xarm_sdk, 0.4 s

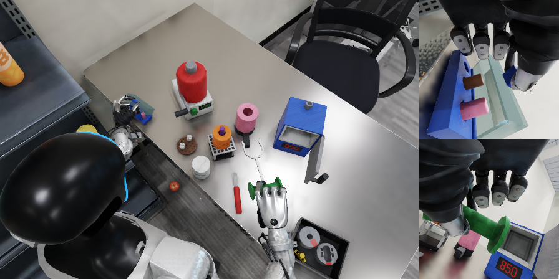R 235 -265 94, 65 34 -68, -61 -32 -73, 20, tips 13 -88 135, 13 -122 134, 15 -88 86, 26 -92 78, 38 -100 70. L 416 184 64, 86 -50 9, 51 86 0, 18, tips 7 88 129, 7 122 128, 11 95 81, 26 99 78, 41 102 69. Camera 1 -184 781, 43 13 -89, 28 -96 0
right.set_servo_cartesian([235.1, -264.7, 94.0, -133.1, 0.0, -62.6])
right.set_gripper_position(188)
right.move_thumb(13.5, -88.1, 135.2)
right.move_index(12.6, -121.9, 134.5)
right.move_middle(14.9, -87.8, 85.6)
right.move_ring(26.3, -92.4, 77.9)
right.move_little(38.0, -100.1, 69.8)
left.set_servo_cartesian([415.9, 184.2, 63.6, 0.2, 85.1, -30.2])
left.set_gripper_position(167)
left.move_thumb(6.8, 87.7, 128.9)
left.move_index(6.5, 121.9, 128.4)
left.move_middle(11.1, 95.0, 81.1)
left.move_ring(26.1, 99.1, 77.7)
left.move_little(40.5, 102.4, 68.6)

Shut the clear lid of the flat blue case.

right.set_servo_cartesian([235.0, -264.4, 93.9, -133.1, 0.0, -62.5])
right.set_gripper_position(0)
right.move_thumb(13.2, -87.3, 135.6)
right.move_index(12.8, -121.1, 134.2)
right.move_little(38.0, -100.1, 69.7)
left.set_servo_cartesian([406.4, 188.4, 59.1, 8.2, 76.4, -22.4])
left.set_gripper_position(87)
left.move_thumb(6.6, 87.3, 129.1)
